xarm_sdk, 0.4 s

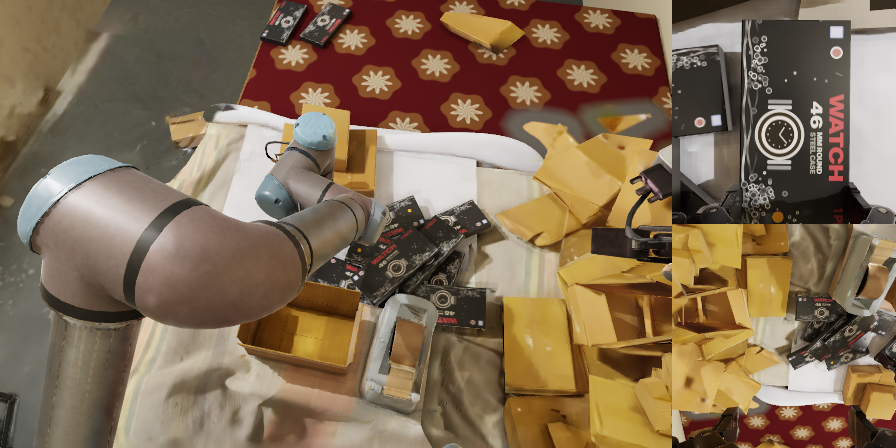R 370 -298 472, 49 -1 -87, -1 100 -1, 87. L 653 103 -30, -1 4 -100, 46 89 3, 80. Camera 113 15 940, 48 3 -88, 7 -100 0
right.set_servo_cartesian([369.7, -298.0, 471.9, -179.2, 29.1, -179.2])
right.set_gripper_position(847)
left.set_servo_cartesian([653.3, 103.1, -29.6, 178.4, -1.7, 153.0])
left.set_gripper_position(780)

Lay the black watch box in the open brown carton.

left.set_servo_cartesian([608.2, 94.2, 117.4, 178.8, -1.6, 139.6])
left.set_gripper_position(598)
